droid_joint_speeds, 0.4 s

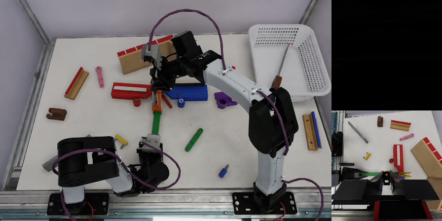R joints 34 110 94 -27 -42 -32, 353 57 176, 7 85 -51, 100 -9 -1, 20. L joints -78 108 22 55 -70 -29, 212 58 18, 98 -9 -17, 9 100 2, 25. Camera -177 -14 929, 50 3 -87, 0 -100 -3

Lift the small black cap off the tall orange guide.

[0.00, 0.00, 0.00, 0.00, 0.00, 0.00, 1.00, -0.01, -0.01, 0.00, -0.02, 0.01, -0.01, 0.40]
